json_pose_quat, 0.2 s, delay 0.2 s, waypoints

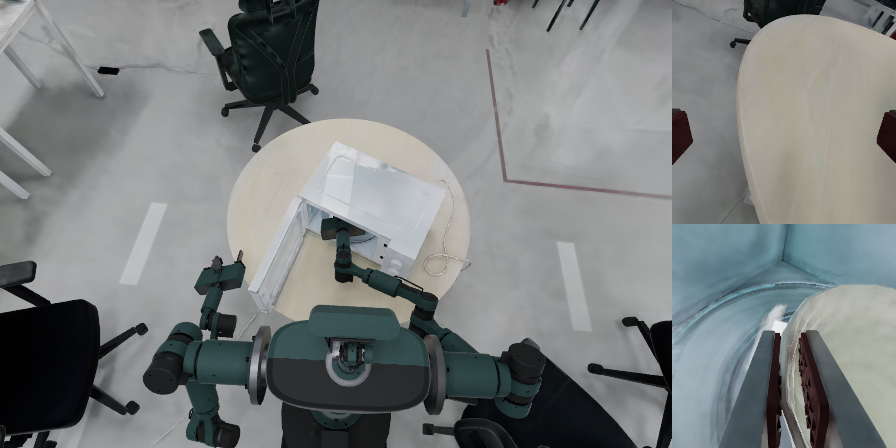R 610 20 100, 88 3 -47, 13 -98 17, 7. L 395 414 105, 92 0 -40, 14 -94 31, 86. Camera -115 38 1358, 47 0 -88, 5 -100 2
{"right": {"position": [0.610, 0.020, 0.100], "rotation": [0.041, 0.851, 0.102, 0.514], "gripper": 0.007}, "left": {"position": [0.395, 0.414, 0.105], "rotation": [0.094, 0.825, 0.144, 0.538], "gripper": 0.086}}

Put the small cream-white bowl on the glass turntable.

{"right": {"position": [0.612, 0.019, 0.095], "rotation": [0.041, 0.850, 0.103, 0.515], "gripper": 0.000}, "left": {"position": [0.393, 0.416, 0.104], "rotation": [0.094, 0.825, 0.143, 0.538]}}
